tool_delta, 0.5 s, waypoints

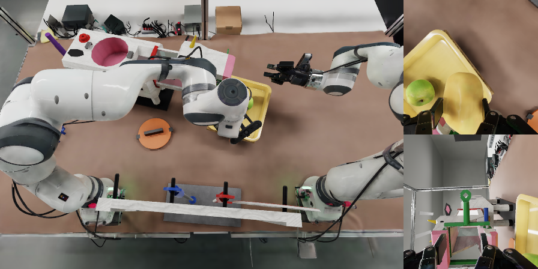R 286 766 595, -97 0 25, 0 100 -1, 47. L 97 751 337, 7 97 23, -81 19 -55, 52. Camera 1040, -2 94 35, 100 2 0

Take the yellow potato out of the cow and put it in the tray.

R500500500500500500499 L548437576501497507460
